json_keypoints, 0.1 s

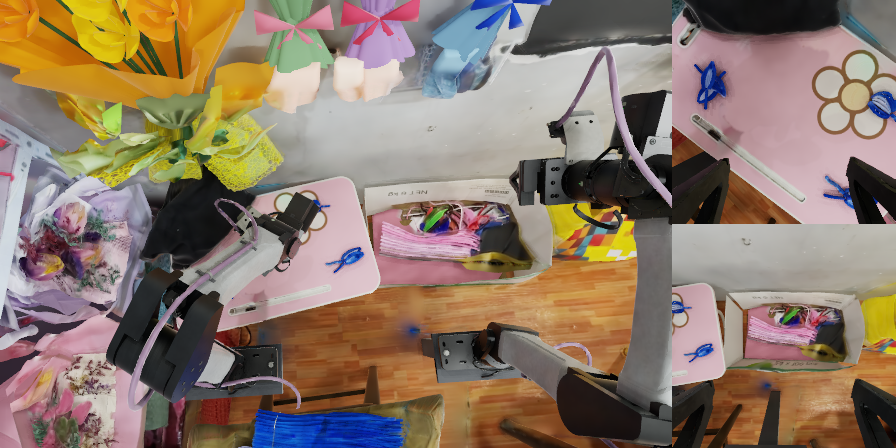R 280 -318 492, 46 0 -89, 2 -100 0, 90. L 265 191 225, 25 32 -91, 74 -68 -4, 76. Camera 59 36 1029, 29 -1 -96, -6 -100 -1
{"right": {"points": [225.9, -318.2, 598.8, 279.4, -262.9, 491.7, 281.5, -372.5, 492.3]}, "left": {"points": [234.9, 152.0, 334.3, 300.4, 158.3, 223.1, 230.0, 223.2, 226.6]}}

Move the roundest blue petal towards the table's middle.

{"left": {"points": [283.5, 120.8, 302.5, 347.0, 147.9, 194.4, 266.4, 188.4, 194.9]}}
